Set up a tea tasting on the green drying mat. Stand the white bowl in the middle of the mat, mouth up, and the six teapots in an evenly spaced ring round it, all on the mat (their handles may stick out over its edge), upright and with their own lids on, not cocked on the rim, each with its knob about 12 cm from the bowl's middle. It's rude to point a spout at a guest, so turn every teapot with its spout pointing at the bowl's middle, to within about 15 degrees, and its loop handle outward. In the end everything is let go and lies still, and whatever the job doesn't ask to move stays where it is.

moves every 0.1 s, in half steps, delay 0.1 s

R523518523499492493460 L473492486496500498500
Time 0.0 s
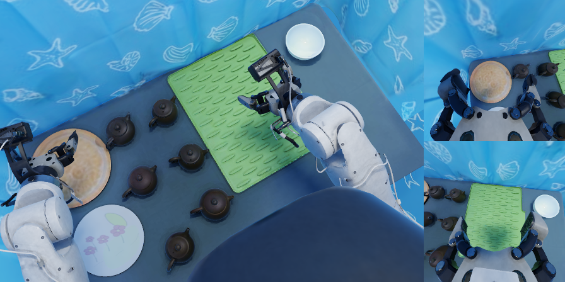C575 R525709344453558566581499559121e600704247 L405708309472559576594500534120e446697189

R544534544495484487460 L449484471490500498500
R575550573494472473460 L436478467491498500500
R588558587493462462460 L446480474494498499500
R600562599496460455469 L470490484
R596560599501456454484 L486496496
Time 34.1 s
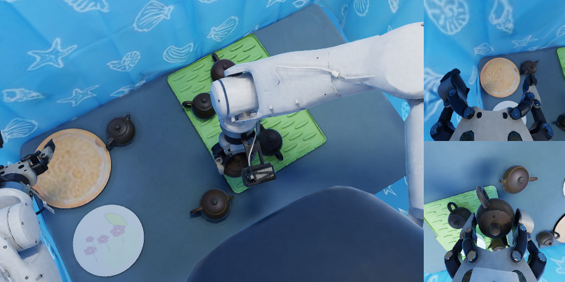C575 R522731305509593466412492454080e574622311 L394705302473564572594501534120e441695189

R656500665507420484490
R609514629506444492490
R584540601502456496490
R582560596501460498490
R561582564501470498490
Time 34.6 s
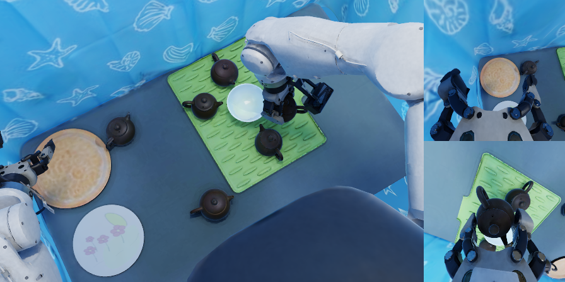C575 R550737339531593482453499412079e572624311 L394705302473564572594501534120e441695189

R539596535502480496490
R517582510499488497490
R513560501
R507532503
R505516502
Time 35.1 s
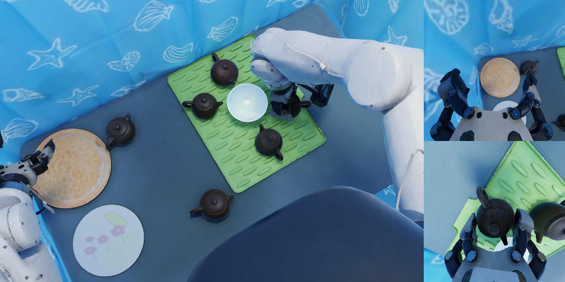C575 R555754343533593485461499408079e569636312 L394705302473564572594501534120e441695189

R503506503501500498526
R503504503503500499526
R504502502503500499521
R504500500500500500505
R505500502
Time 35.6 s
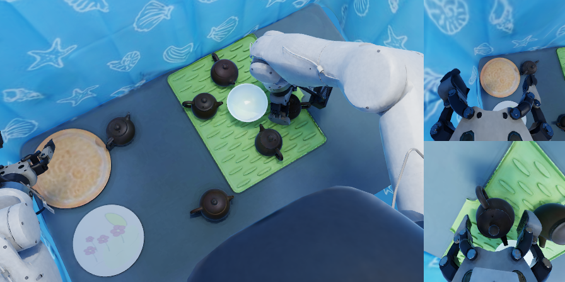C575 R555754343533593486462500408104e568637311 L394705302473564572594501534120e441695189

R505500502
R504500502
hold
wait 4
R500464500
R498430499
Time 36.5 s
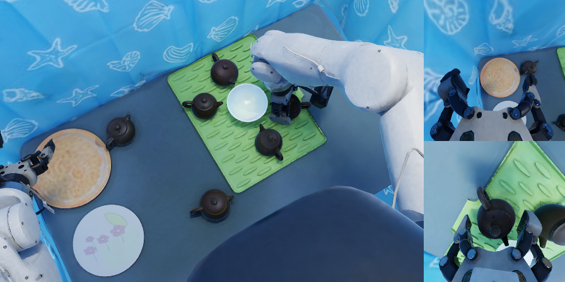C575 R556752343534593485461500408104e570634311 L394705302473564572594501534120e441695189

R484398486502524501500
R472386466500548500500
R443414436499562502500
R421450412501570503500
R417484396498574504500
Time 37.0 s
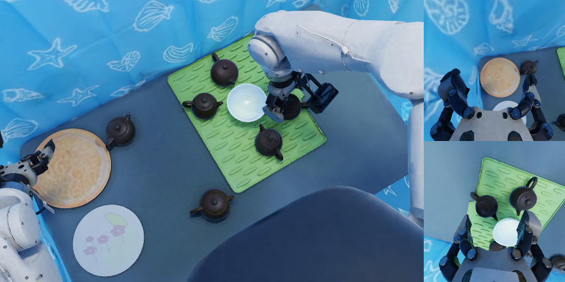C575 R546731331525593473425502434104e577622311 L394705302473564572594501534120e441695189

R420504399498578504500
R426512401497578501500
R426514401497578503500
R426512400497578503500
R427512398495578502500
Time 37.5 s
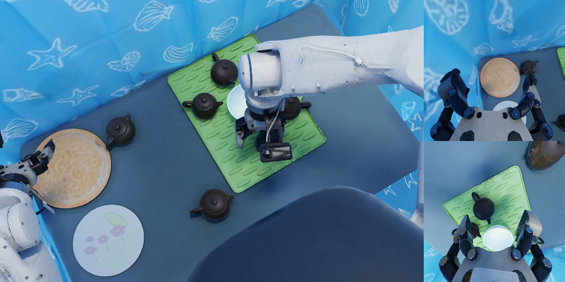C575 R527734307500594466400501503104e584625311 L394705302473564572594501534120e441695189

R420514388495580502500
R413516376496590500500e479502502
R412518363495592498500e455500504
R419522357496592489500e438516506
R445522377495568487500e442528503
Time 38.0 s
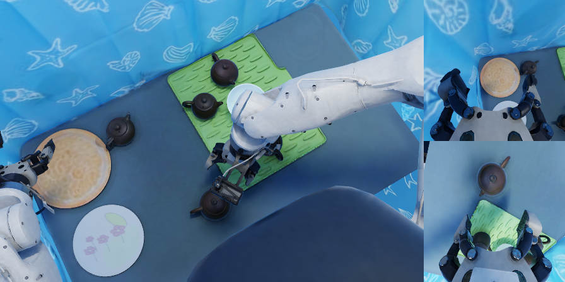C575 R505737285473593473422495562104e585632312 L394705302473564572594501534120e441695189

R465514401495536491500
R480504452496512498500
R493500482
R497500497
R496498498
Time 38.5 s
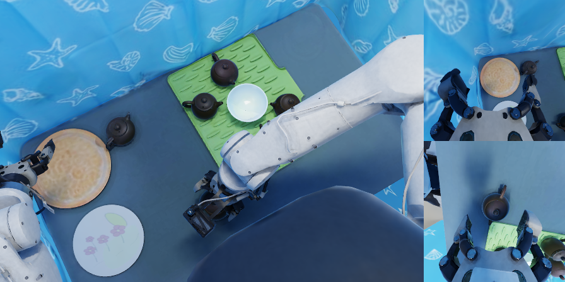C575 R500739273473593475432500574104e578636312 L394705302473564572594501534120e441695189

R496498498
R496498498
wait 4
R502520501
R503540503
R507556503
R505560502
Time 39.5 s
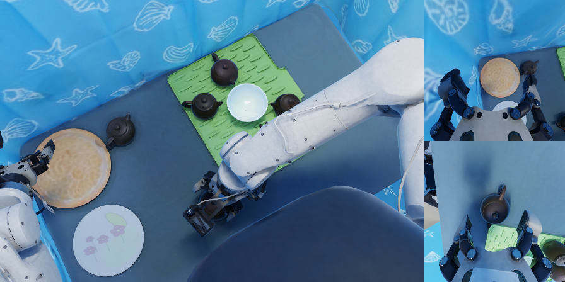C575 R500745273472593475432500574104e577639312 L394705302473564572594501534120e441695189

R504554500
R504544500
R504532500e499528497
R504524500e503524497
R502514501500502500460
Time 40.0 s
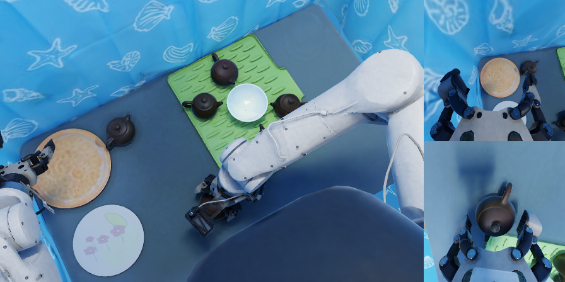C575 R500755273473593475432500574104e574645312 L394705302473564572594501534120e441695189

R501508503502502501460
R500504504502502501465
R501504503501500498471
R502484501501500498471
R503466503500500500471
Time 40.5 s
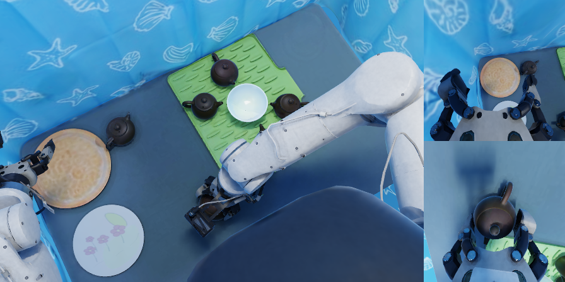C575 R500755273473593475433501574087e575646311 L394705302473564572594501534120e441695189

R499454502
R498456504
R497474501
R498490504
hold
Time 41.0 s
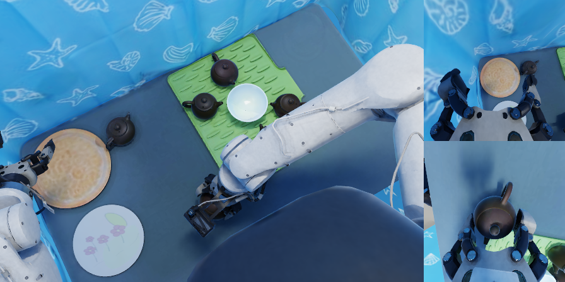C575 R500747273473593475433500574087e579641312 L394705302473564572594501534120e441695189

hold
R507470518500514500490
R511442533500526500490
R523438571502544501490
R536450601502558501490
R542468613502566501490e602500482
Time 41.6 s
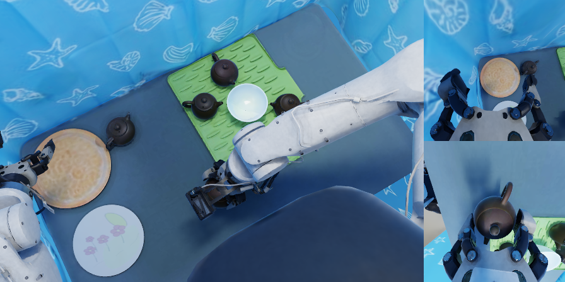C575 R505737286467593484458501591087e590638311 L394705302473564572594501534120e441695189

R539478605501566503490e588512480
R538490593499566502490
R537494589500566500490
R536496586500566500490
R534498585500566500490
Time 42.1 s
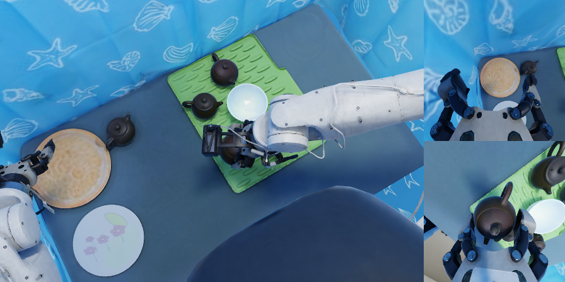C575 R514734311464593507518500598087e606639307 L394705302473564572594501534120e441695189

R534498585500566500490e528524486
R533498584500566500490e521526487
R533500583499566502490
R533500584501566503490
R535500588502566501490
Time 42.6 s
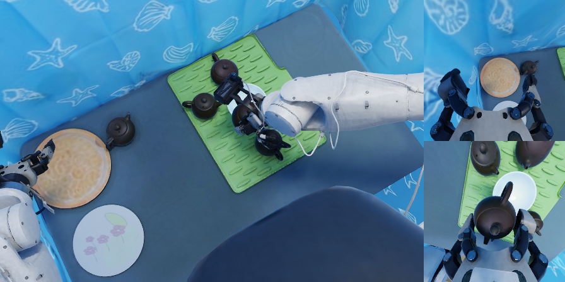C575 R522734333474593527572500570087e610644305 L394705302473564572594501534120e441695189

R535502588500564500490
R534508592500564500490
R536512597500566500490
R541526601500566500490
R543536606502564501490
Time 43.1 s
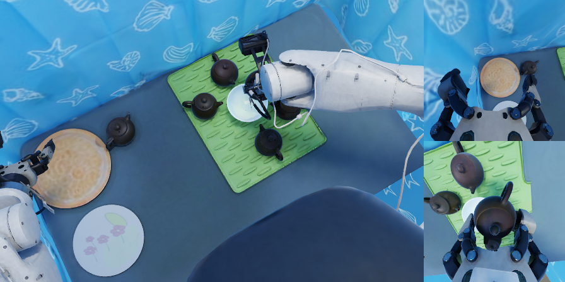C575 R532736358494593536599500516087e605649306 L394705302473564572594501534120e441695189

R534562581500554500490
R526578560502542496490
R515574524499520497490
R507558505
R504532500
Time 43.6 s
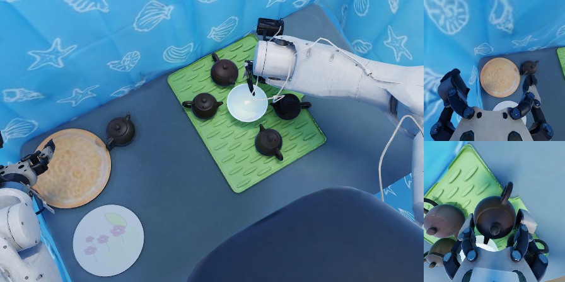C575 R538752372504593537599501487087e594656308 L394705302473564572594501534120e441695189

R503516499
R502506501501502498518
R500506500501500498518
R500504500500500500515e494490504
Re496488505
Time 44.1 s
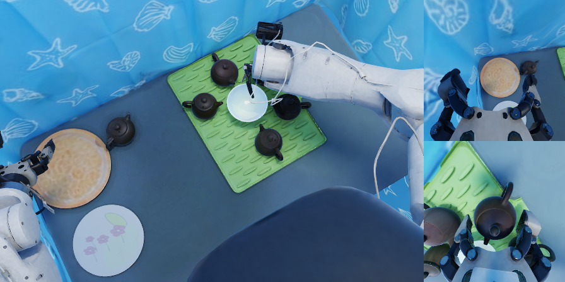C575 R537755371504593536599501486103e592658308 L394705302473564572594501534120e441695189

R503498503
hold
hold
hold
hold
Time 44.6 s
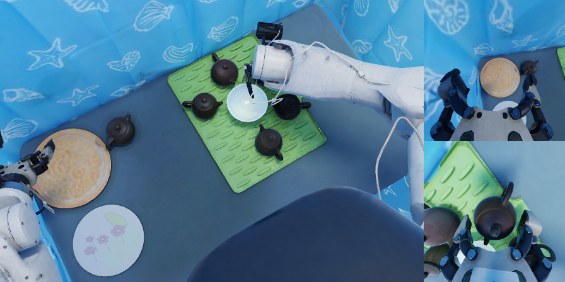C575 R538754371505593537599500486103e592656308 L394705302473564572594501534120e440695189

hold
hold
R500468500502496501500 L520516513496506498484
R502436501502492501500 L539532526495512498484
R512404512509464500500 L566552543486526496490
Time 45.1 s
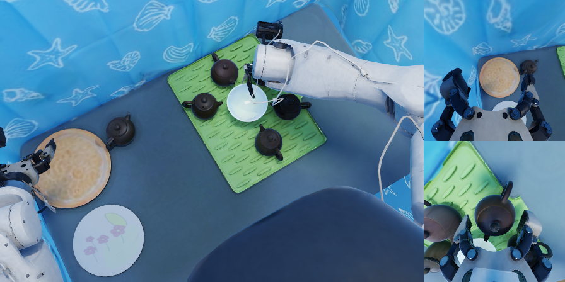C575 R538749371504593537599500489103e597652308 L397708305476566572595501531106e440694191

R524392519515436500500 L580566551480536496500
R542396523517432501500 L585568555477544497500
R552406525516434503500 L586568553475548498500
R548430521510454502500 L583568554476546500500
R541448520506476501500 L585568555475546502500
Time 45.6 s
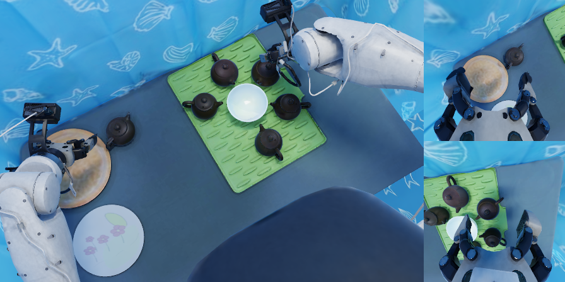C575 R545725376478587544590500544103e613637304 L419726318504580560600501492105e439690204

R517474510504490502500 L581564553479540504500
R509492504 L574558550483534503500
L556544536488522503500
L539530526492512503500
L520514513497506501500
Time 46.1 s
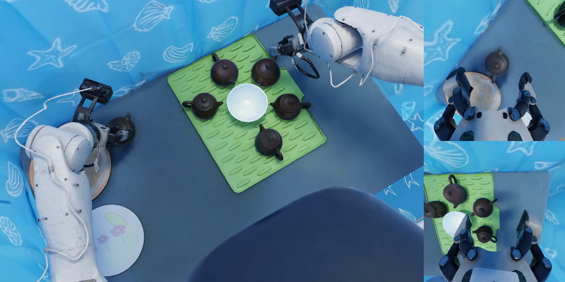C575 R547722377476586544588500548103e618635302 L436739328515587547594501467105e441683219

L509504504
hold
hold
L503520503500506500500
L505540509500510500500
L503556503498506499500
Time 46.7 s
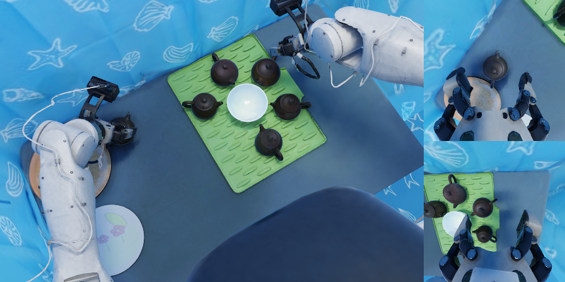C575 R548722377476587544588500548103e618635301 L437744329517587546593501463105e442682222

L502558501
L502552496
L503544497
L503530499
L503522499
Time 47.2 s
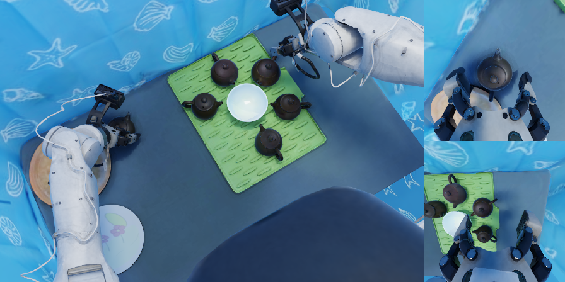C575 R548722377476587544588500548103e618635301 L437756329518587545593500462105e444680225

L502512501499502502460
L502508501499502502460
L504504502500500500463
L503502499500500500475
L503482499500500500475
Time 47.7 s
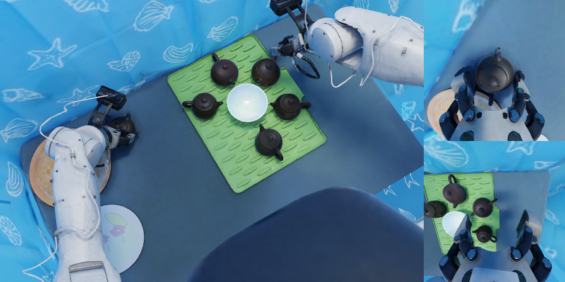C575 R548722377476587544588500548103e618635301 L437757330518587545592501462081e444680226

L503464499500500500475
L498454505
L498456504
L499474502
L498490504
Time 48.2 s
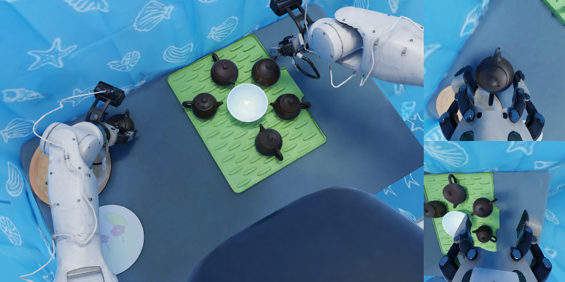C575 R548722377476587544588500548103e618635301 L438749330518587545592501461081e443681224

hold
hold
L497496501
L499496502
hold
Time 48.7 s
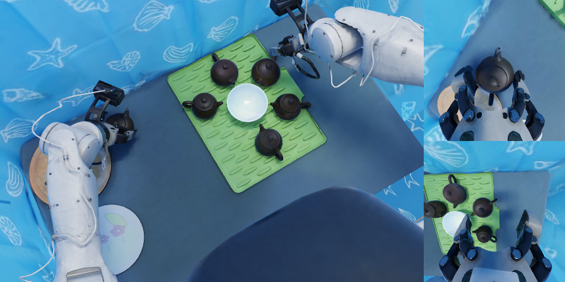C575 R548722377476587544588500548103e618635301 L437749330518587545592501462081e443682223

hold
hold
L532500497
L563498491
L608498489
L631498486
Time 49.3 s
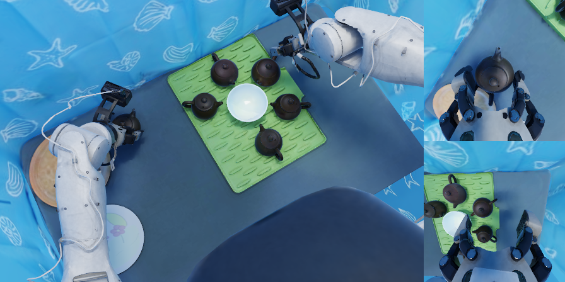C575 R548722377476587544588500548103e618635301 L447748328516588545593502463081e447686221

L643500484
L641500484
L640500481
L642500482
L639504483
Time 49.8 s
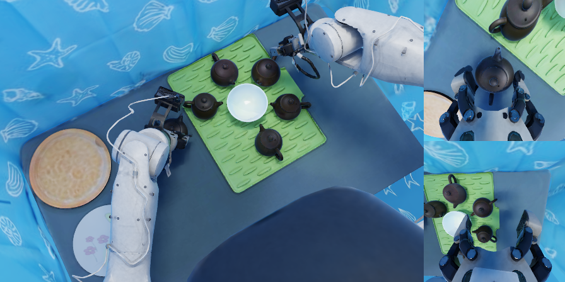C575 R548722377476587544588500548103e618635301 L481748324517587546593502463081e461693216

L640506481
L624514483
L608520484
L566532490
L536538494e499496506
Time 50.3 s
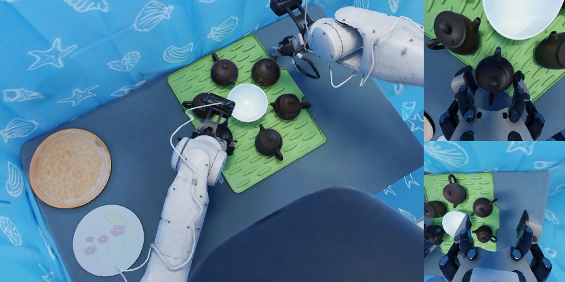C575 R548722377476587544588500548103e618635301 L508752321518587546592501462081e472695215

L511530496e485496509
L501516498
L500506500499500502524
L500504500499500502524
L501504498500500500520
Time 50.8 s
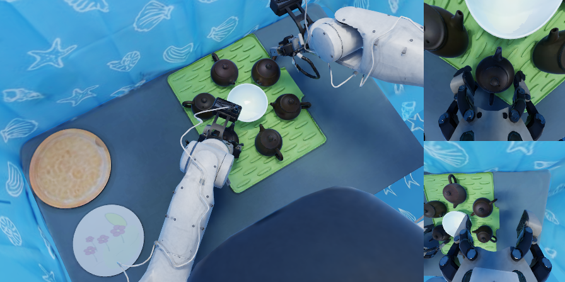C575 R548722377476587544588500548103e618635301 L509756321517587545593501462100e472694216

L503502499500500500505
hold
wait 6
L500470500
L499438502
L478404506506500496500
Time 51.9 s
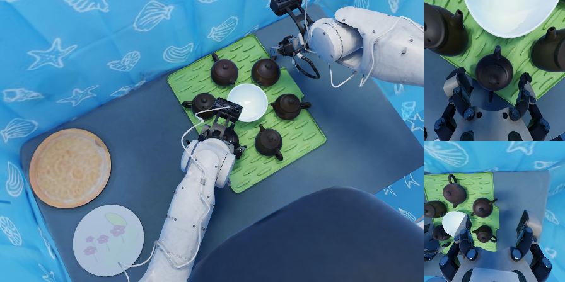C575 R548722377476587544588500548103e618635301 L510751320517588544592501462104e470694216

L455390504508498497500
L420406504510498498500
L400422504513500495500e423498481
L376448500512498497500e411496474
L371458500512498499500
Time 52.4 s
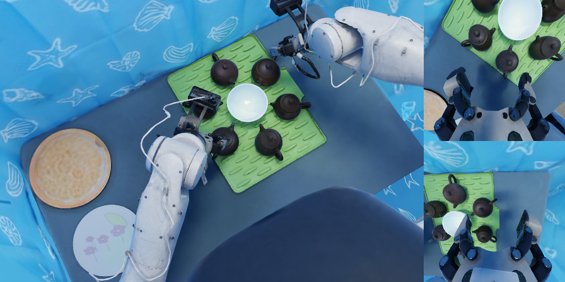C575 R548722377476587544588500548103e618635301 L490730320521584551592500462104e459694212

L376466500510498498500
L380468499510498498500
L408476501507498499500
L434482501e455484489
L467488501e469486495
